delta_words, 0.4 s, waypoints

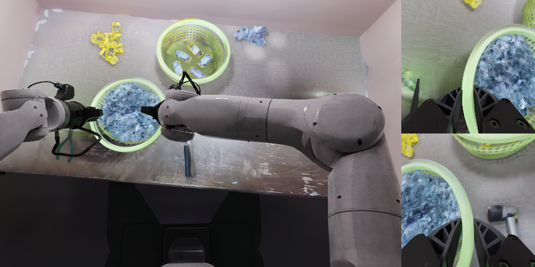R -73 803 279, -22 92 33, 96 26 -10, 14. L -277 803 280, 23 92 32, 97 -26 4, 17. Camera 869, 4 96 27, 100 -4 0

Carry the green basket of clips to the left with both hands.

R down 3 close 14 L down 3 tipaway 0 close 17
